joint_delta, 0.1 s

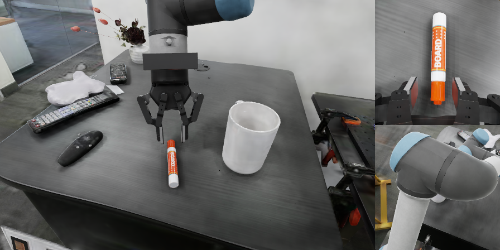R joints -191 -57 99 -116 -66 237, 595 124 41, -16 44 -88, 95 32 -1, 37. Camera 503 454 347, 14 -76 -63, -98 -21 4

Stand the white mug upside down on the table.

R462455479641519430505
